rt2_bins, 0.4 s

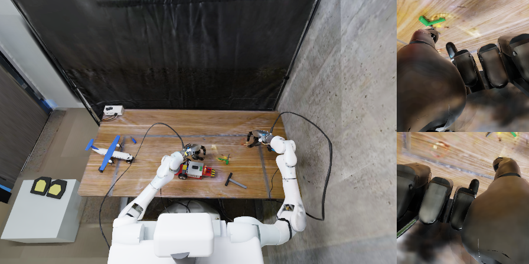R 553 -376 247, -4 34 -94, -98 16 10, 34, tips -29 -139 239, -27 -183 241, -7 -144 142, 13 -146 138, 32 -150 128. L 518 -101 142, -13 -56 -82, 99 -11 -8, 18, tips -31 155 230, -32 181 231, -12 152 144, 5 158 133, 24 162 123. Camera -106 -29 1373, 55 -2 -83, -2 -100 2

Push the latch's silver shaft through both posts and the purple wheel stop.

0 128 128 128 128 128 128 157 128 128 128 128 128 128 128 128 128 128 128 128 128 128 128 142 96 118 136 129 116 203 128 128 128 128 128 128 128 128 128 128 128 128 128 128 128
